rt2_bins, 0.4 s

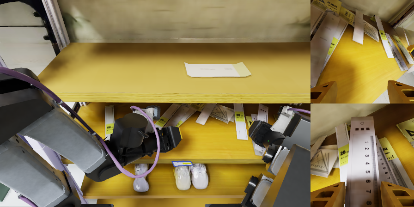R 241 -340 72, 87 -20 -45, -35 -89 -29, 34. L 218 -38 84, 64 -70 -32, -43 -67 61, 51. Camera -155 6 526, 76 1 -65, 0 -100 -1

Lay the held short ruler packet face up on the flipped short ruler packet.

0 137 107 111 107 152 136 189 130 135 123 174 97 119 119
